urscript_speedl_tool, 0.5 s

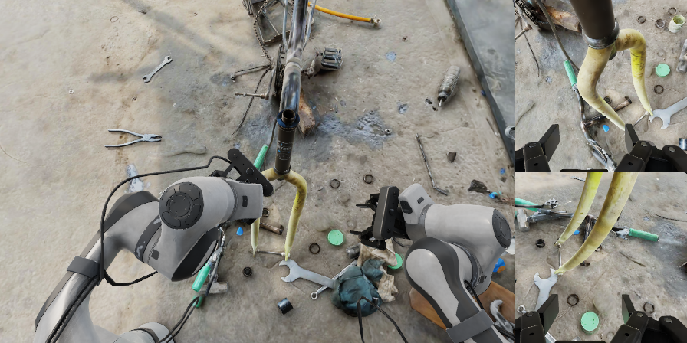R 267 915 227, -52 81 26, 27 -13 95, 71. L -34 809 260, 23 91 34, 67 10 -74, 75. Camera 1253, 0 93 37, 100 0 0

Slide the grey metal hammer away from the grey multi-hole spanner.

speedl(in_tool([-0.056, -0.003, -0.015, 0.16, -0.08, -0.27]), a=5) # right
rq_move(52) # right
speedl(in_tool([-0.057, 0.014, 0.063, -0.09, -0.26, 0.16]), a=5) # left
rq_move(92) # left
